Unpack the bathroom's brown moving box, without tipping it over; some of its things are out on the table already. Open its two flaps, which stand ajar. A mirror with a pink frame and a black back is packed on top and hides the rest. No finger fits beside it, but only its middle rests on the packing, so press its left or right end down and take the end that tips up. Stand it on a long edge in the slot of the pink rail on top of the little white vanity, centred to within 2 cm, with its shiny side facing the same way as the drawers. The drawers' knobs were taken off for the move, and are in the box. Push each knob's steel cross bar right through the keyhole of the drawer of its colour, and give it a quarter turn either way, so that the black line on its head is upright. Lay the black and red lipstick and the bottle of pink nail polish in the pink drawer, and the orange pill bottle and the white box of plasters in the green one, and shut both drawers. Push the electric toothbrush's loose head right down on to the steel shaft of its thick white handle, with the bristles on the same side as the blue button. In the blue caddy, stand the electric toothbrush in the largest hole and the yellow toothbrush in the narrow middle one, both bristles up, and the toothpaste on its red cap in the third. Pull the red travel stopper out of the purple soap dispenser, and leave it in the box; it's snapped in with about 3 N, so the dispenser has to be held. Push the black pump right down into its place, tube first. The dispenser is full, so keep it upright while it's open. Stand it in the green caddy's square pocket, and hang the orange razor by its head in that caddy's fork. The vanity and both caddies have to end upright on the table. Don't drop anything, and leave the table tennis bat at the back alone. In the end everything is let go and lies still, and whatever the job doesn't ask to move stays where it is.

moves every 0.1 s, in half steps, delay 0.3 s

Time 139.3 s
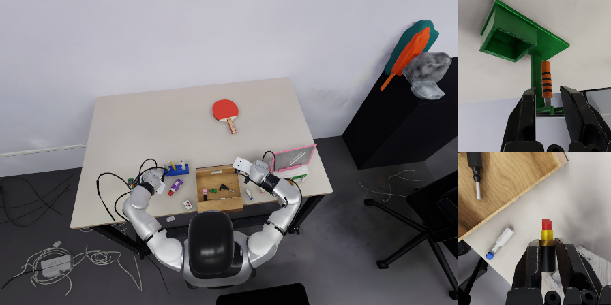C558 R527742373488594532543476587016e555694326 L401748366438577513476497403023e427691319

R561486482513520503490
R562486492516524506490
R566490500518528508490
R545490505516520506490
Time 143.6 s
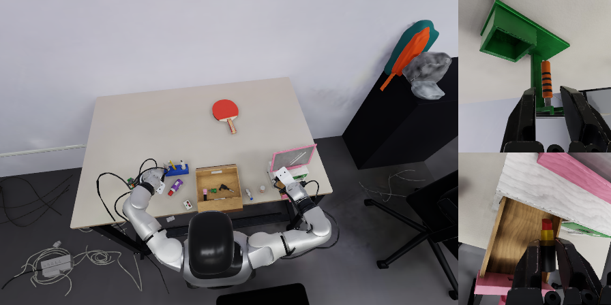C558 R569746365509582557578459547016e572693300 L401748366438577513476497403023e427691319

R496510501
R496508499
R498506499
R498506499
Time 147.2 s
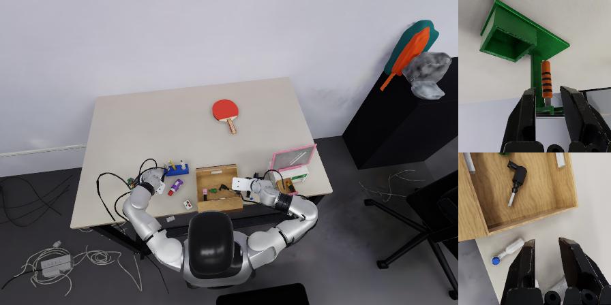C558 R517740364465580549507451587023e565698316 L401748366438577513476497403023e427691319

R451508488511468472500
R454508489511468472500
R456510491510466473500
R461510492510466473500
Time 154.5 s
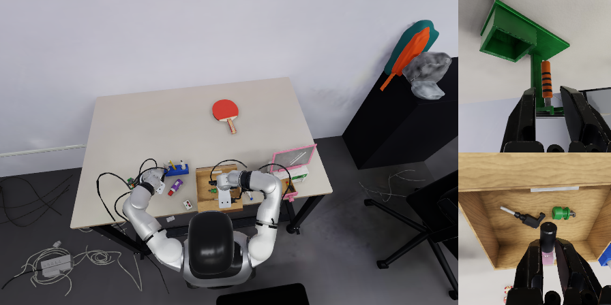C558 R494744359488595527401492485014e537679331 L401748366438577513476497403023e427691319

R577480509498490507490e555508471
R574480508500492506490
R574480508500494506490
R574482506499494504490
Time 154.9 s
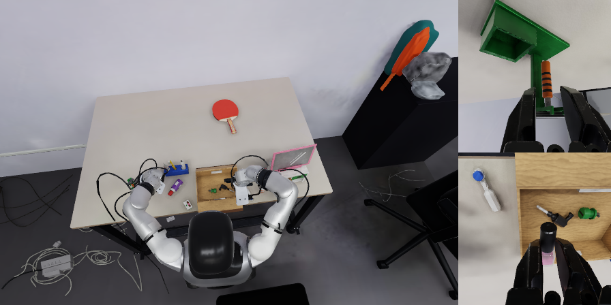C558 R509742360483596522403488480014e549679326 L401748366438577513476497403023e427691319

R576484505501498504490
R578486505
R580488504503500503490
R580490504503502503490
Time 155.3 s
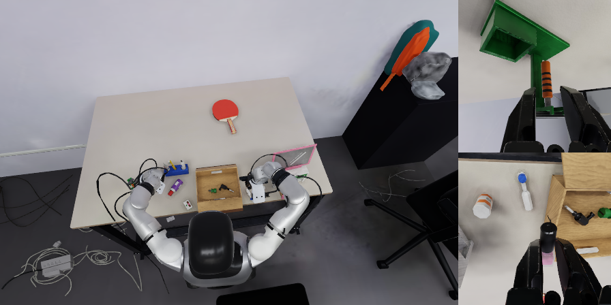C558 R523739360479596520404484477014e557680321 L401748366438577513476497403023e427691319

R582490504504506501490
R581490502506508500490
R581492502506508500490
R577494501506506499490
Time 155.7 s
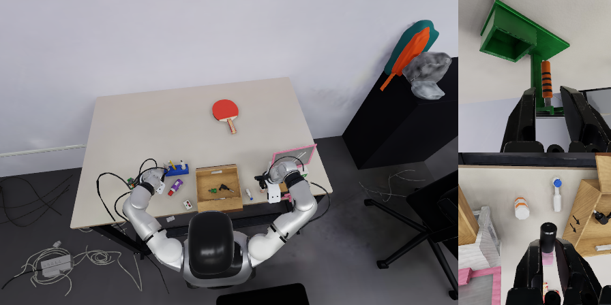C558 R539738360478595521404482479014e562681316 L401748366438577513476497403023e427691319

R566494501506506499490
R556496502506506499490
R535498501
R526506504
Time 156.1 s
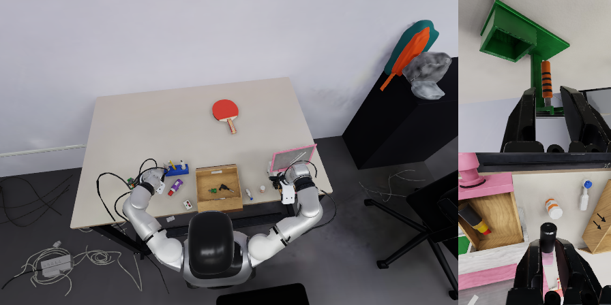C558 R552737360479595524403483482014e565682312 L401748366438577513476497403023e427691319

R521510503
R521512503502504500490
R519510503
R517508504
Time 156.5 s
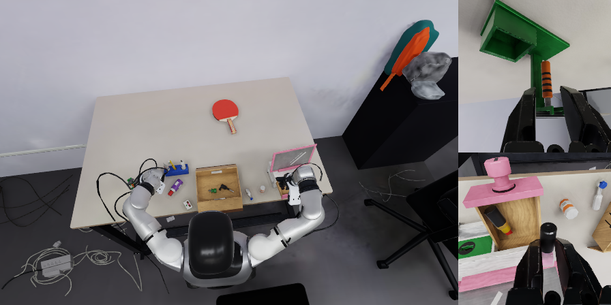C558 R558739360479595525403483483014e566682310 L401748366438577513476497403023e427691319

R516508504504504501490
R516508504
R516508504
R509504504
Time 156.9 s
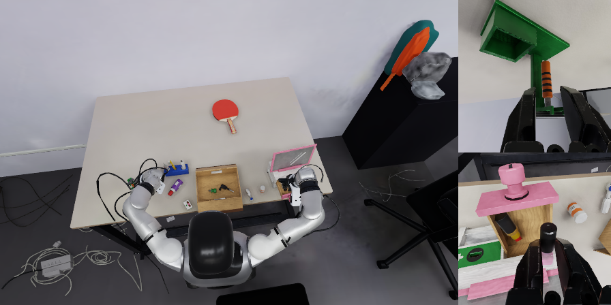C558 R560741359480595525403483484014e566683310 L401748366438577513476497403023e427691319

R507500504
R503496503
R503496503
R503498503
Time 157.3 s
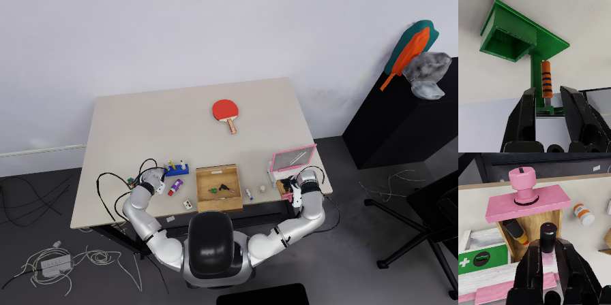C558 R562742360480594527403483485014e567684310 L401748366438577513476497403023e427691319

R503498503
R502498501
hold
hold
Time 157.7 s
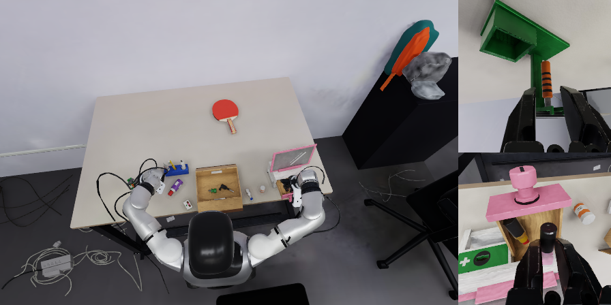C558 R562742360480594527403483485014e567684310 L401748366438577513476497403023e427691319

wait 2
R500510502
R499520502
R499524502
R495514503
R495512503
R496514501
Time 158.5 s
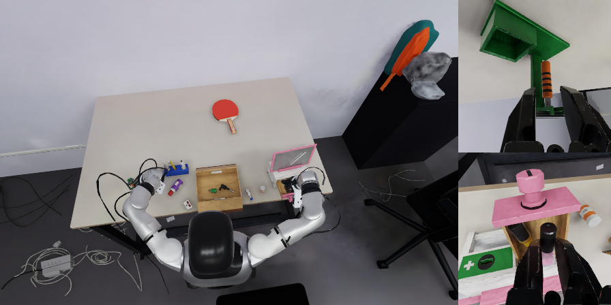C558 R563745360481594527402484486014e567685310 L401748366438577513476497403023e427691319

R496518501500502502490
R496518501
R494516501
R494510500
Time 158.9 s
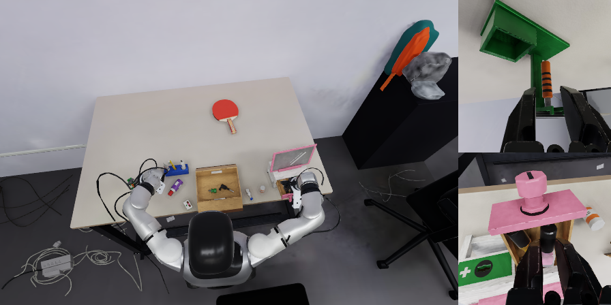C558 R563747360480594528402484486014e567686311 L401748366438577513476497403023e427691319

R494506500
R495504497
R495504497
R495502497
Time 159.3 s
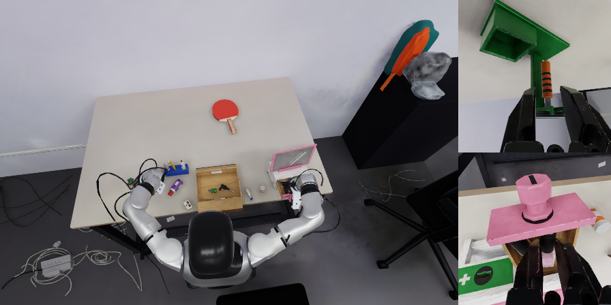C558 R563749361480594529402484487014e567687311 L401748366438577513476497403023e427691319

R495504497
R495502497
hold
hold
hold
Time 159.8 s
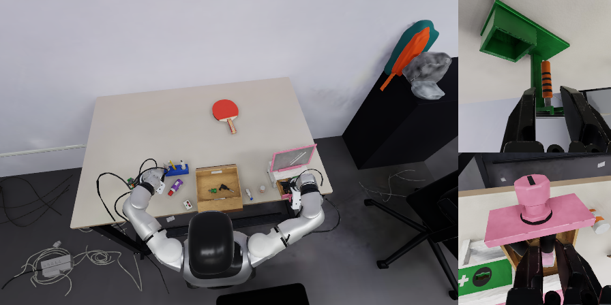C558 R563749360480594528402483486014e567687311 L401748366438577513476497403023e427691319

hold
R500500500500500500514
R500500500500500500507
hold
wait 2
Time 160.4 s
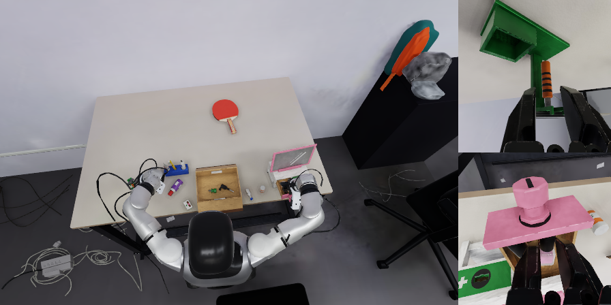C558 R562749360480594528402483486022e567687311 L401748366438577513476497403023e427691319

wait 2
R505472495
R512444489
R521426476500504506479
R528428466497510513479
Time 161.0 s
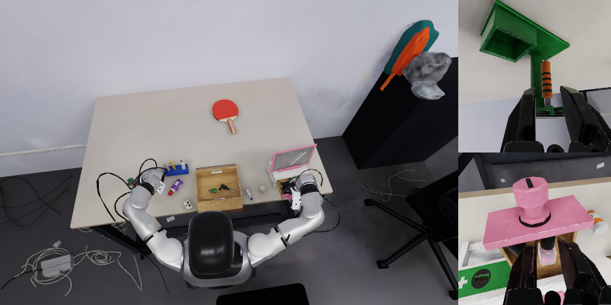C558 R562749360479594528402483486021e567686310 L401748366438577513476497403023e427691319

R527454462498518523493
R526480464497522530500
R521506462502524532500
R519518460507522533500
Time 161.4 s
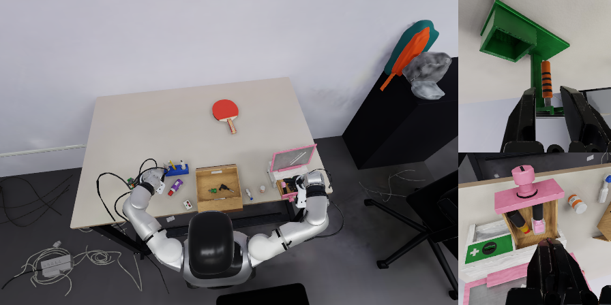C558 R565734357472591532404474491000e569683304 L401748366438577513476497403023e427691319

R510532458510520530500
R501536465510514524500
R499532471509510520500
R500528477508508514500
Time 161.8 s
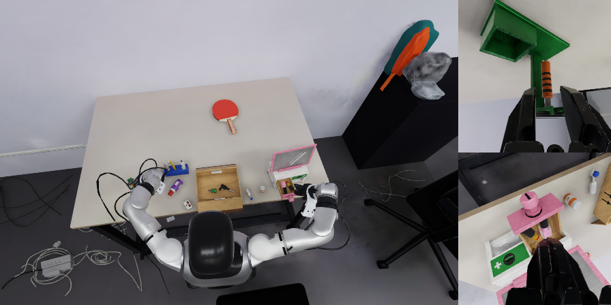C558 R569737349460583539411455504000e572685297 L401748366438577513476497403023e427691319

R501516487506504509500
R500516494506504507500
R499520496504506507500
R501522496504506509500
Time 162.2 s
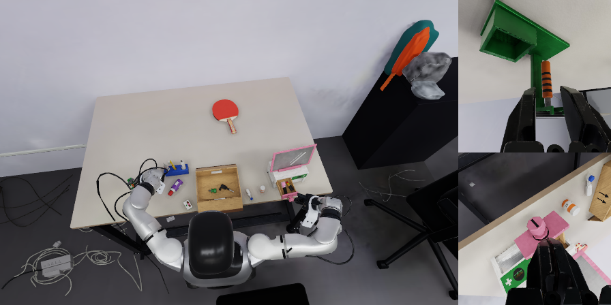C558 R569741344455578544415447507000e573687292 L401748366438577513476497403023e427691319

R499518496504506507500
R501518498504506507500
R501518498504506507500
R503520495503506505500
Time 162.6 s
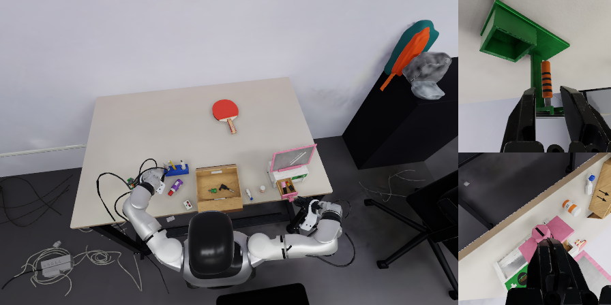C558 R569744344453574548418443508000e573687291 L401748366438577513476497403023e427691319

R503512497503504503500
R501506498
R501504498
R503504497
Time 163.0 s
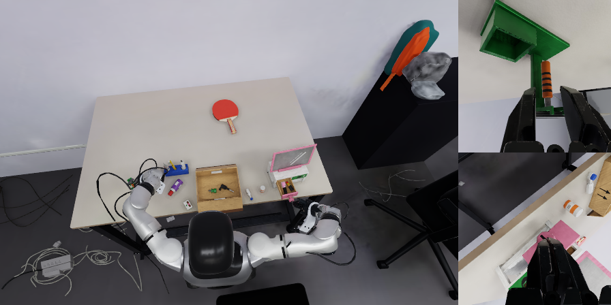C558 R569747344451571551421439508000e573687292 L401748366438577513476497403023e427691319

R503504497
R505504497
R503502497
hold
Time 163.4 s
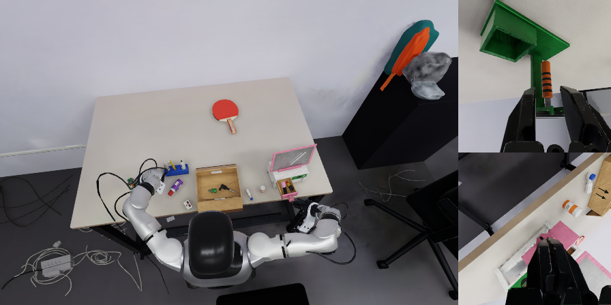C558 R569747344450570551421439508000e573687292 L401748366438577513476497403023e427691319

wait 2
R501500506
R501500510500502500500
R501500510
R499500511
R497500513
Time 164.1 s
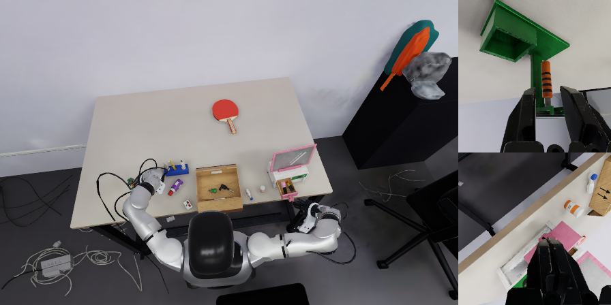C558 R569748344451570551421439508000e573687293 L401748366438577513476497403023e427691319

R497502513
R498500515
R496500517
R498498515
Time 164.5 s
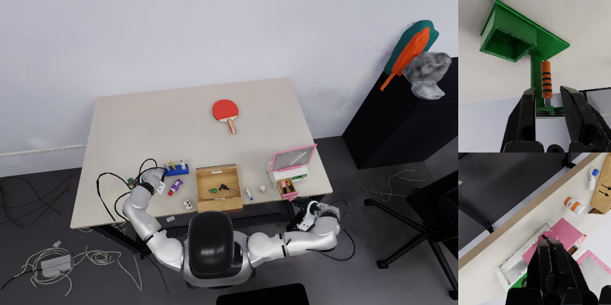C558 R569748346451571551421439509000e573687295 L401748366438577513476497403023e427691319

R498498515
R496498516
R498498515
R496498516
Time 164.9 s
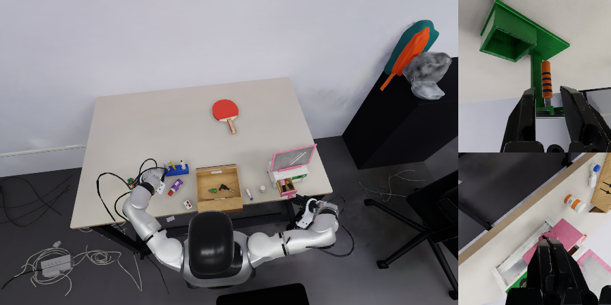C558 R568748348451571551421439509000e572687297 L401748366438577513476497403023e427691319

R496498517
R496498517
R496498517
R496498517
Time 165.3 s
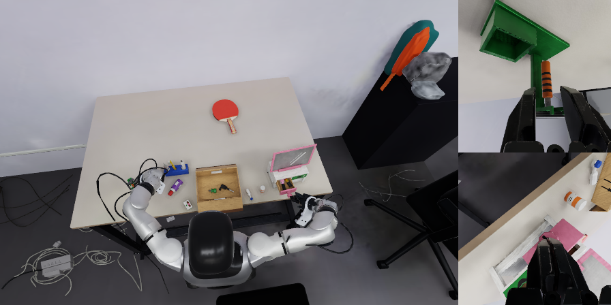C558 R567748350451571551421439509000e572688299 L401748366438577513476497403023e427691319

R498496515
R498496517
R497496519
R497496519
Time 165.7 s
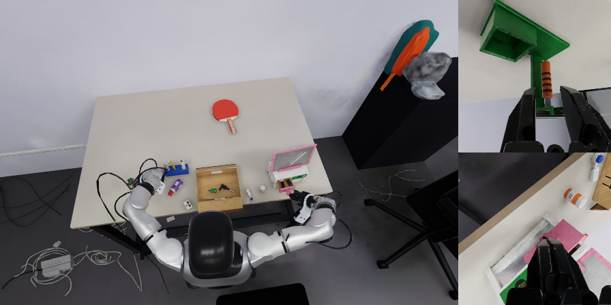C558 R567748353451571551421439509000e571688301 L401748366438577513476497403023e427691319

R496496517
R495494520e499508504
R494494518e499508504
R495492522
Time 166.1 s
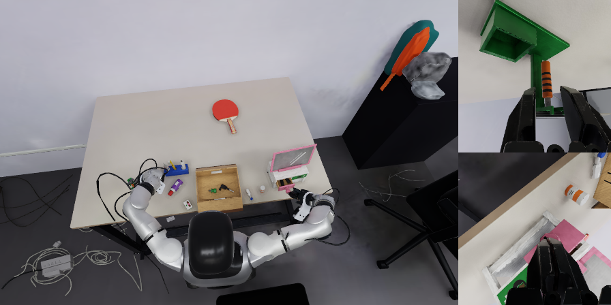C558 R566748355452571551421439510000e571688303 L401748366438577513476497403023e427691319

R492490525
R495492522
R495492520
R495492522
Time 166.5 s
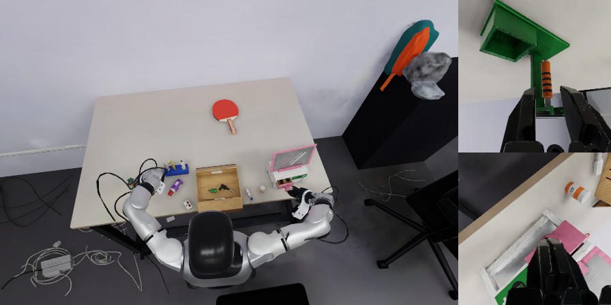C558 R566749358452572550421440510000e571690305 L401748366438577513476497403023e427691319

R495492520
R495492520
R495492520
R497492519
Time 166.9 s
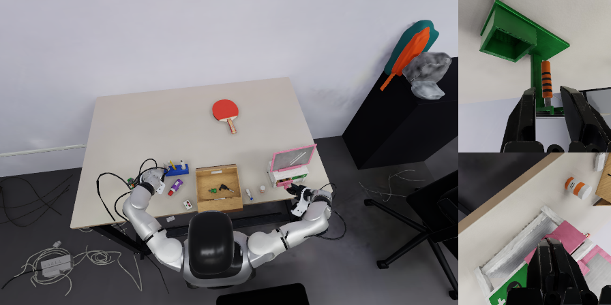C558 R565749360452572550421440510000e570690307 L401748366438577513476497403023e427691319

R497492519
R495492522
R495492520
R497492513
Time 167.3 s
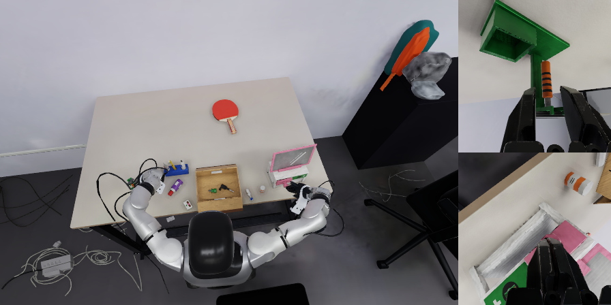C558 R565749362452572550421440510000e569691309 L401748366438577513476497403023e427691319

R498492509
R498492509
R498492509
R498492509
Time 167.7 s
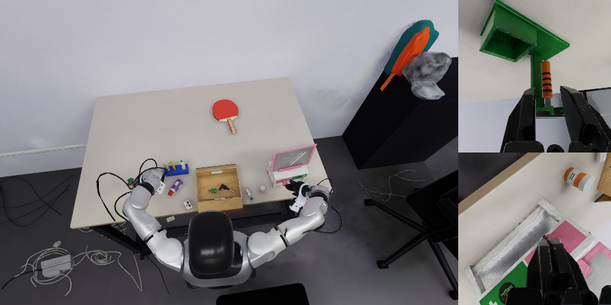C558 R564749364452572550421440510000e568692311 L401748366438577513476497403023e427691319

R498492507
R498492507
R498494507
R498494507
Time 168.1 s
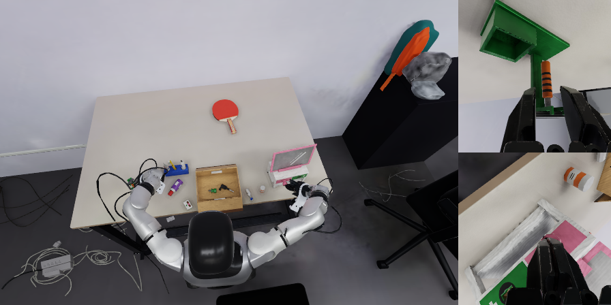C558 R564749364452572550421440511000e569691309 L401748366438577513476497403023e427691319

R500494506
R498480484497506505529
R499468463491514506529
R471472466481520513519
R446502468462524514500
R431504483459526517500
R430498485461528518500
R428496485461528518500
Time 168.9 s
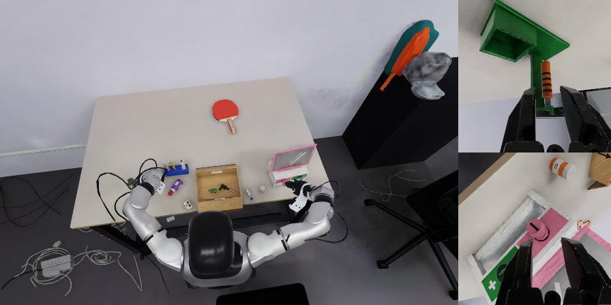C558 R562742362455572553426437523028e570687304 L401748366438577513476497403023e427691319

R429496487462528520500
R427498490461528518500
R431504487461528518500
R429508487459526517500
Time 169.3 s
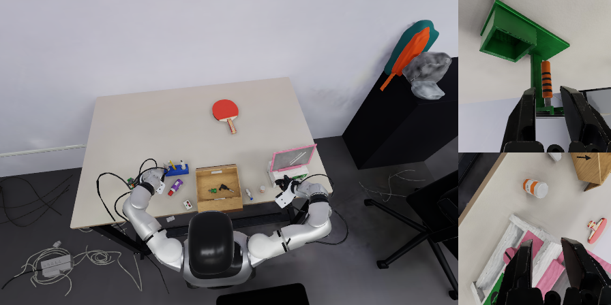C558 R550739363457577547439437548028e570686303 L401748366438577513476497403023e427691319

R427512488459522517500
R425516490459520517500
R428518492459520517500
R428520494459520517500
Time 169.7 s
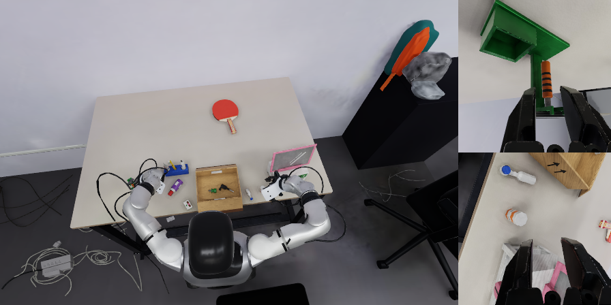C558 R539739364457582539456444570028e569684306 L401748366438577513476497403023e427691319

R428520494459520519500e476510543
R428520494460518521500e474516544
R427516498462518520500
R426516502464516520500
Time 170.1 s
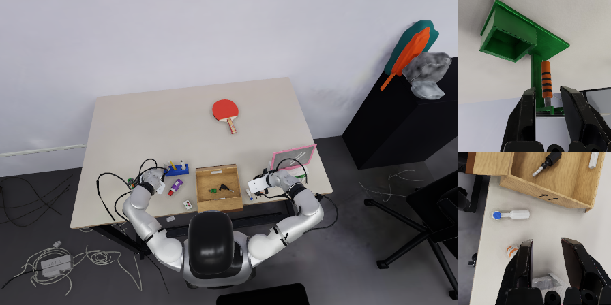C558 R527742364454585525471459587028e564684314 L401748366438577513476497403023e427691319

R428522502462516520500
R430524501462516520500
R431522505464516522500
R435520504466514521500
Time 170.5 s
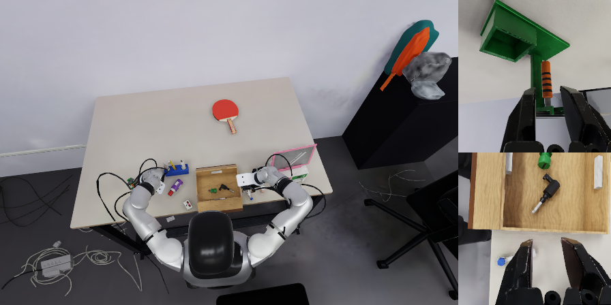C558 R515746364447584512483476596028e559687322 L401748366438577513476497403023e427691319

R444518506472510518500
R456512505477508514500
R474506505488506509500
R480504503490504509500
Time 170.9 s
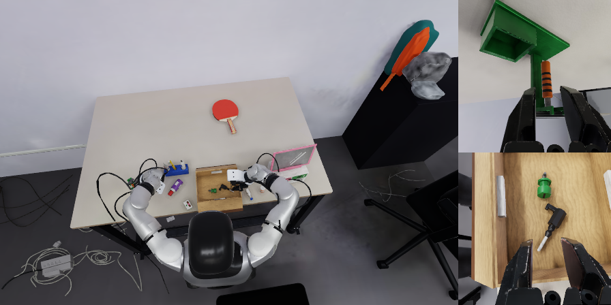C558 R502752364438578497495500600028e551693329 L401748366438577513476497403023e427691319

R477506500490502509500
R475508498490500509500
R482506501491500506500
R484504500491500506500
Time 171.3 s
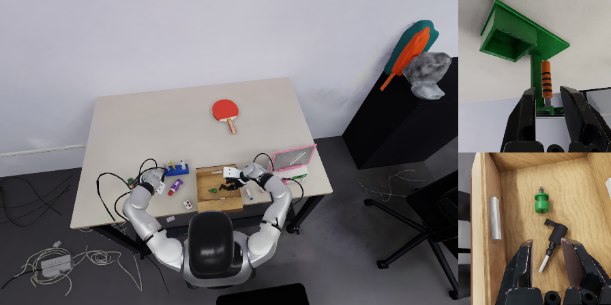C558 R498754365434575494499507600028e547696331 L401748366438577513476497403023e427691319

R484504500493500506500
R483506498493500506500
R485506498493500506500
R491502498
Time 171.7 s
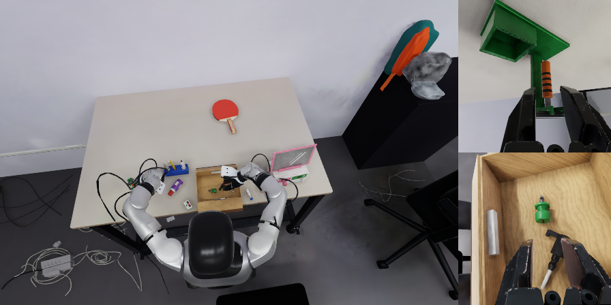C558 R494755365431572491501514599028e543700332 L401748366438577513476497403023e427691319

hold
hold
R499500496
R499500496
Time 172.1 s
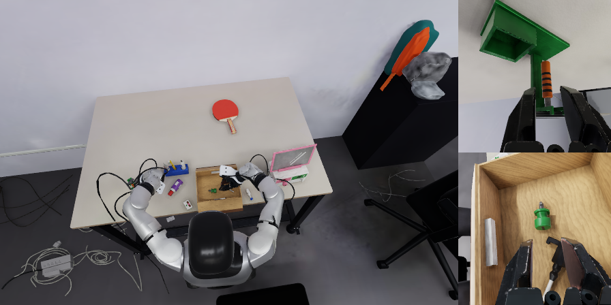C558 R493756365429570489502517598028e542701333 L401748366438577513476497403023e427691319

hold
hold
hold
hold
hold
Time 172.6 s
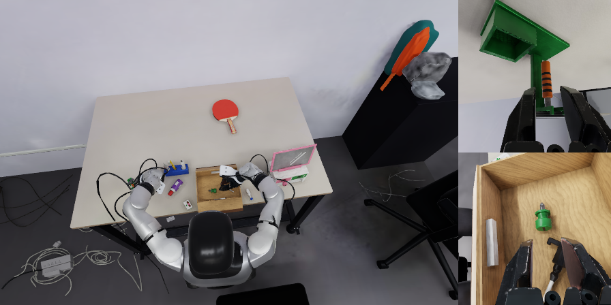C558 R492756365429570489501517598028e542702333 L401748366438577513476497403023e427691319

R487514497
R476524496500498498500
R473526499
R481520505504500499500
R486518503
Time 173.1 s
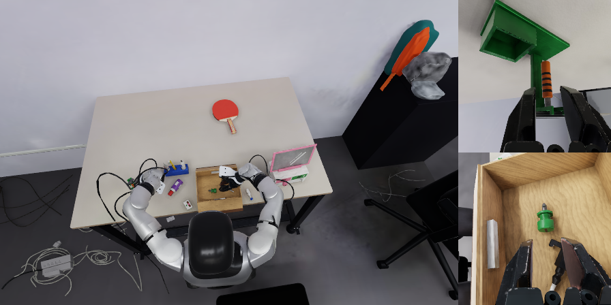C558 R490758363429569487499518598028e540703333 L401748366438577513476497403023e427691319

R488514503
R490512502502500500500
R493508504
R495508503
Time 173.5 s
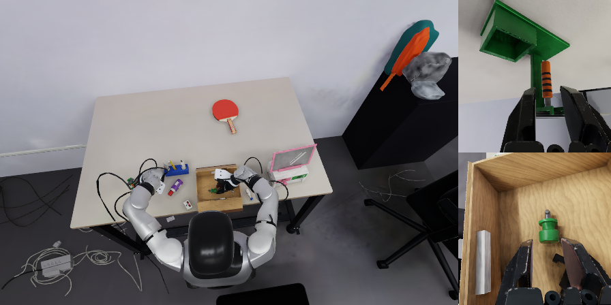C558 R487761363430570487499517598028e537706333 L401748366438577513476497403023e427691319

R492508502
R492508500
R494506501
R499504502
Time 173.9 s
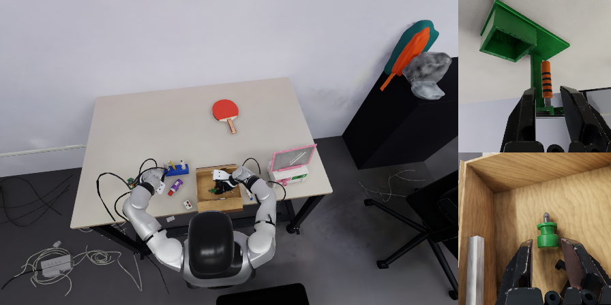C558 R485763363430570487499517599028e535707333 L401748366438577513476497403023e427691319

R500502502500500500495
R500502502500500500495
hold
hold
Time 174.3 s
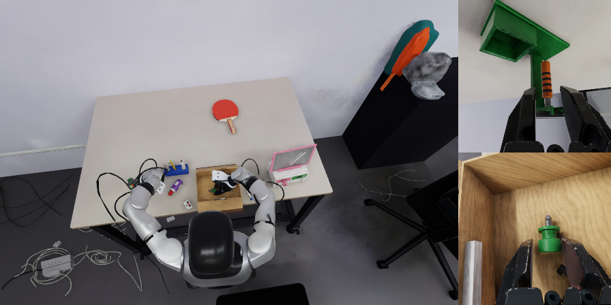C558 R484764363429570487499517599027e534708333 L401748366438577513476497403023e427691319

hold
hold
R502500500500500500476
R502500500500500500476
R500500500500500500480
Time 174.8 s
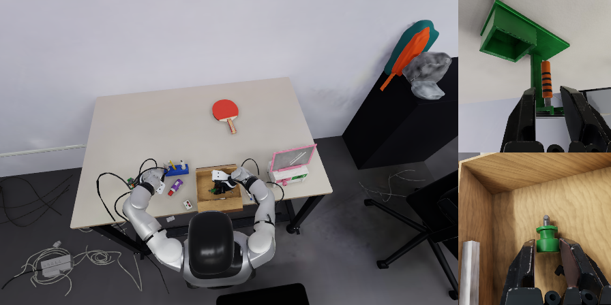C558 R484764363429570487499517599024e534708333 L401748366438577513476497403023e427691319

R500500500500500500480
R502500500500500500481
hold
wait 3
R500452500
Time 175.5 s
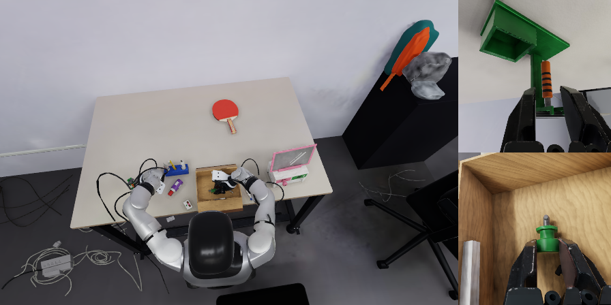C558 R484764363429570487499517599021e534708333 L401748366438577513476497403023e427691319

R500406498
R519406501508508498490
R536432503514514498490
R556466510522520496490
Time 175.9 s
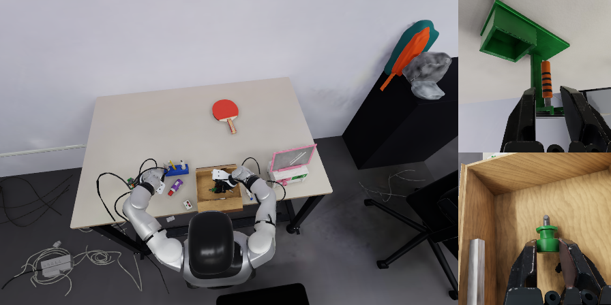C558 R486756365430571489499514599021e538703333 L401748366438577513476497403023e427691319

R562484517528522495490
R544498511521514495490
R544498511521514495490
R554494517526518495490
